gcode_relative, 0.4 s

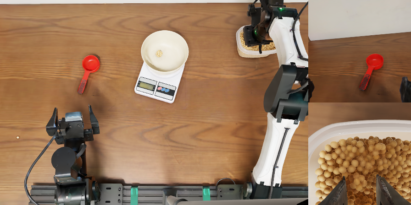R 548 -310 68, 30 -5 -95, 10 -99 8, 27. L 238 289 177, 98 18 -13, 15 -97 -17, 90. Camera 22 43 905, 32 1 -95, 1 -100 -1

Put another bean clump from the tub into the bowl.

T1 G91 G1 X-0.6 Y-0.2 Z-0.3 A-0.5 B0.2 C0.1 S27.8
